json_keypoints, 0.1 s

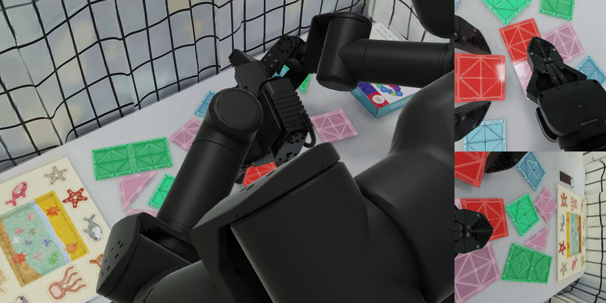R 497 15 23, 0 77 -63, 100 0 0, 0. L 390 -24 43, 29 -8 -95, -21 -98 1, 74. Camera -108 381 872, 53 -36 -77, -56 -83 0
{"right": {"points": [496.8, -78.1, 98.6, 486.9, 14.8, 22.6, 506.9, 14.8, 22.7]}, "left": {"points": [355.3, -15.4, 157.5, 379.7, -70.4, 43.5, 399.9, 21.5, 42.3]}}

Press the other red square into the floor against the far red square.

{"right": {"points": [496.0, -79.1, 95.1, 485.7, 12.7, 17.9, 505.7, 12.8, 17.9]}, "left": {"points": [361.7, -1.5, 161.8, 392.5, -46.1, 46.8, 397.9, 37.7, 46.4]}}
